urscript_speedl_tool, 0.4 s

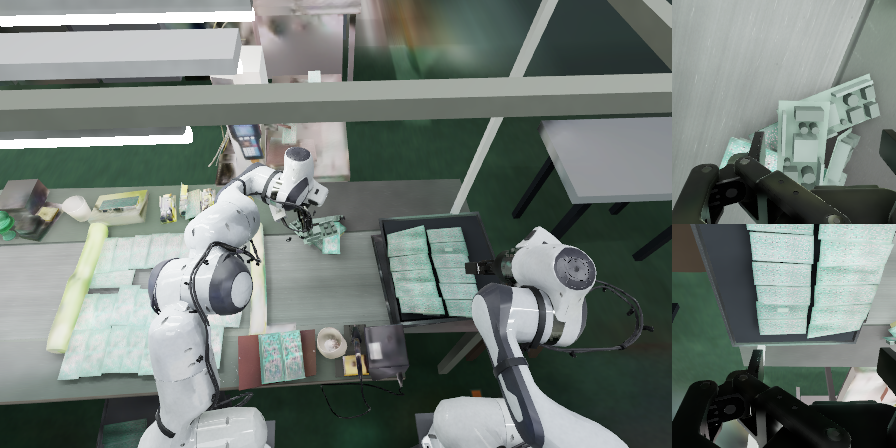R 384 845 453, -2 88 48, -100 2 -6, 88. L -120 1099 768, -6 100 3, -39 -5 92, 88. Camera 1250, 0 82 57, 100 0 0

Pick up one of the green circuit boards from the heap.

speedl(in_tool([0.000, 0.000, 0.000, 0.00, 0.00, 0.00]), a=5) # right
rq_move(0) # right
speedl(in_tool([-0.050, -0.004, 0.074, 0.11, -0.08, 0.10]), a=5) # left
rq_move(0) # left
